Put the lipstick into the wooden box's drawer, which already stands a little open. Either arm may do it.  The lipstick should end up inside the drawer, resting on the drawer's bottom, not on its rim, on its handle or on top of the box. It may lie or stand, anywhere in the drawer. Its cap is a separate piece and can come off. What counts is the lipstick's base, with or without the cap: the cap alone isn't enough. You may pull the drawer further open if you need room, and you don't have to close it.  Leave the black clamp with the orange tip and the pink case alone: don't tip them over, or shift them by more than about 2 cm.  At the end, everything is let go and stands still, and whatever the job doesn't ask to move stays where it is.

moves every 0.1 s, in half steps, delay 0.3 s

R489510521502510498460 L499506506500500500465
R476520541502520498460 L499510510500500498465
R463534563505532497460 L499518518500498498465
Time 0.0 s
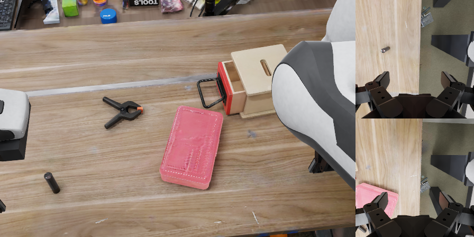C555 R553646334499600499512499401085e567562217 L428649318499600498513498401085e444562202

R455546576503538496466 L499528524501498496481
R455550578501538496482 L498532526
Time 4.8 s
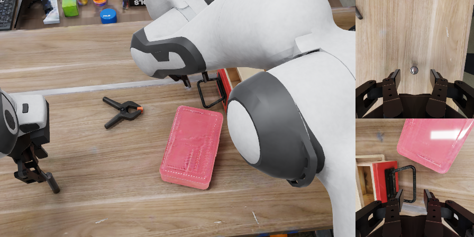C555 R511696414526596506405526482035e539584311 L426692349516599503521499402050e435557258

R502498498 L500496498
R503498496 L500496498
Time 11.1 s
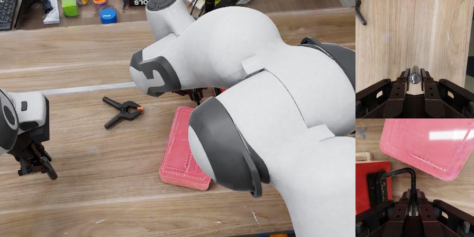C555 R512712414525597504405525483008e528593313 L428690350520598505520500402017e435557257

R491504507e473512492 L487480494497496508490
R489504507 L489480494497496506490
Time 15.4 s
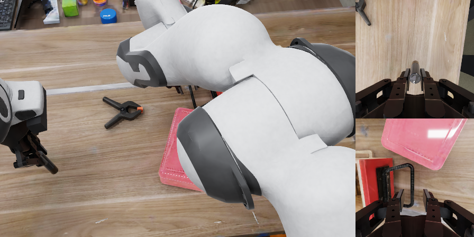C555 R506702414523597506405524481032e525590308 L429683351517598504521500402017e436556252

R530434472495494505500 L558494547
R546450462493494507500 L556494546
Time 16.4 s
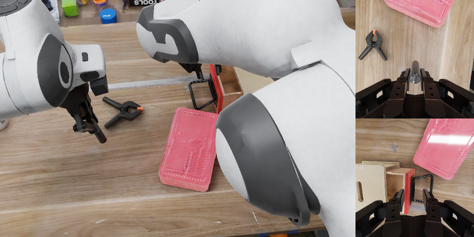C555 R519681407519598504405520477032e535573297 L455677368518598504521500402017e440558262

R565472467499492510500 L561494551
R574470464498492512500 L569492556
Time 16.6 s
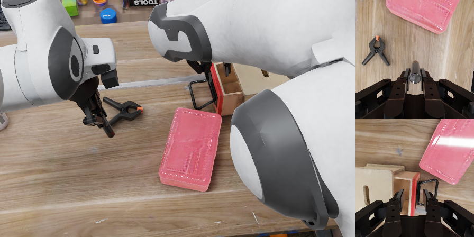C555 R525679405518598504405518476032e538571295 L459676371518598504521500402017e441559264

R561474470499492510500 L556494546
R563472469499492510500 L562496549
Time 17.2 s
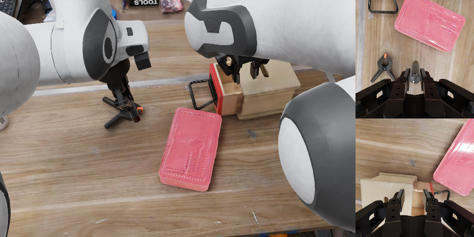C555 R539674399513599502405513472032e547564289 L473674380518598504521500402017e444562272

R565472469501492510500 L565500554
R574470466499492510500 L572498559
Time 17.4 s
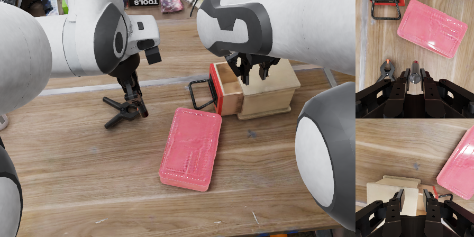C555 R544673397512599502405512471032e550563286 L478674383518598504521500402017e445564274

R559474472499494510500 L560498549
R563472471499494510500 L563500553
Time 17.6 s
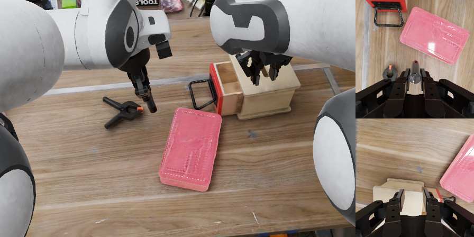C555 R549671395510599502405510470032e552561284 L483674386518598504521500402017e447565277

R565470467499492510500 L567502556
R572468462498492512500 L576500561
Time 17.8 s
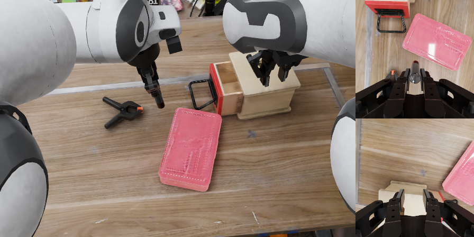C555 R554670393508600502405508469032e555560282 L488673390518598504521500402017e448567280

R557472466497494510500 L561500551
R557472466497494510500 L567502554
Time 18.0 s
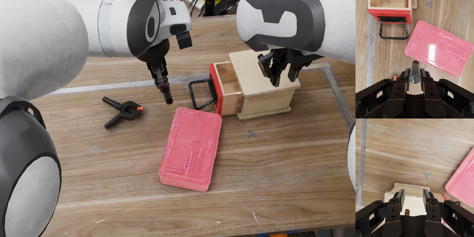C555 R559668391507600502406507468032e557559280 L492673393518598503521500402017e450570283

R555472465497494510500 L569502556500502500490
R559472466497492510500 L576500563
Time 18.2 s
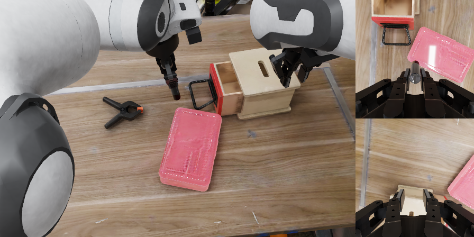C555 R564667389505600502406506466032e560558278 L497673396517598503521500402017e451572286

R546476472497494508500 L561500553
R529482478497496508500 L567500558
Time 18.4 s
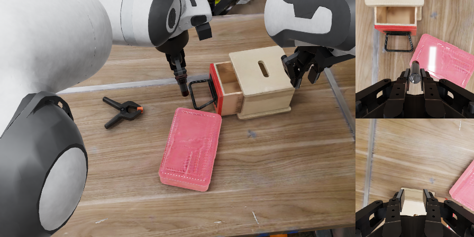C555 R568665387504600501406504466032e562557276 L502674399517598503521499402017e453575289

R512486486497496506500 L568502558
R501492490497496504500 L570500560
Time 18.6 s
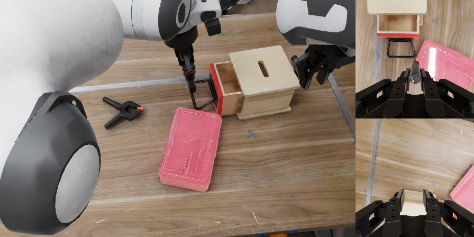C555 R572664386503600501407503465032e563557274 L507674402517598503520499402017e455579292

R499494494 L565500556
R499494494 L557500551
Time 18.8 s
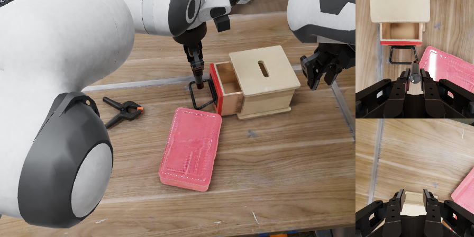C555 R575662384502600501407502464032e564557273 L511674405517598503520499402017e458582295

R499492494 L548500545
R501492496 L539498540
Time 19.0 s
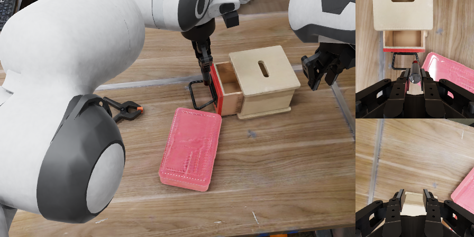C555 R575662384501600501407502464032e565557272 L516674408517599502520499402017e460587298

R500492498 L531496537
R500494500 L526494532
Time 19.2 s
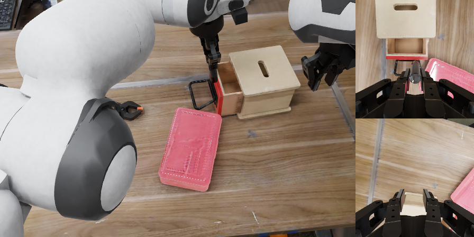C555 R575662384501600500407501464032e565557272 L520675411517599502520499402017e462591301

R500496502 L524494530
L523494525
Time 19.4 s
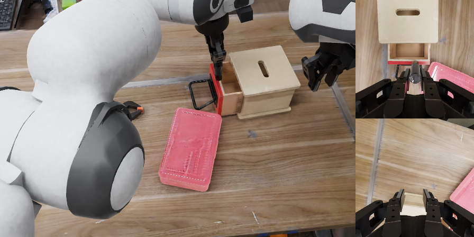C555 R575662383501600500407501463032e565556272 L523675413517599502520499402017e464595303

L521494525
L521494523
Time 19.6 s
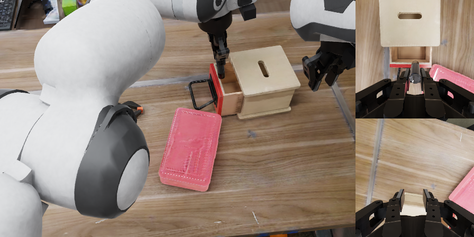C555 R575662383500600500407500463032e565556271 L524675414517598502520499402017e465598304

L517494521
L512494518
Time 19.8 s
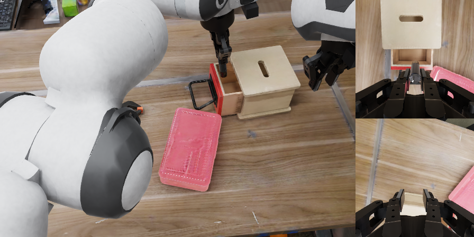C555 R575661383500600500407500463032e565556271 L526675415517598502520498402017e466600305

L508494515
L504494513
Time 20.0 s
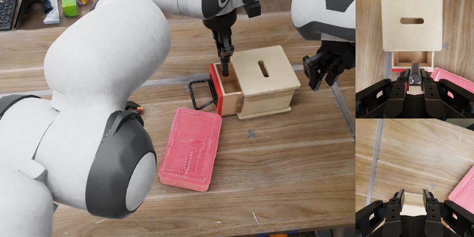C555 R575661383500600500407500463032e565556271 L527675416517598502520498402017e466602306

L503494510
L503494507
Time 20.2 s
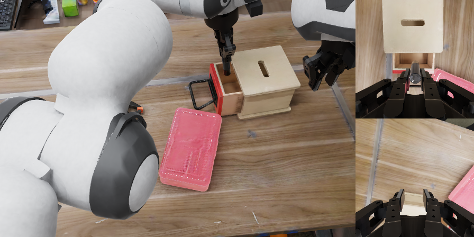C555 R575661383500600500407500463032e565556271 L528675417517598502520498402017e467604306

L501496504
hold
